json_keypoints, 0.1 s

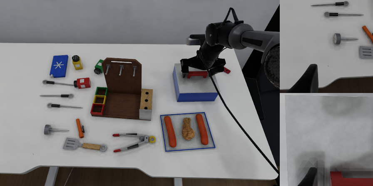R 474 -216 86, 18 1 -98, 6 -100 0, 94. L 84 310 288, 75 0 -67, -1 -100 -1, 100. Camera 9 -10 634, 56 1 -83, 2 -100 0
{"right": {"points": [452.2, -217.1, 204.5, 470.6, -159.1, 86.5, 477.1, -272.6, 86.4]}, "left": {"points": [-5.2, 310.1, 368.2, 83.9, 250.3, 287.8, 84.9, 370.1, 289.0]}}

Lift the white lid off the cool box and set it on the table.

{"right": {"points": [450.7, -217.0, 202.9, 469.3, -178.9, 84.7, 473.0, -252.8, 84.6]}}
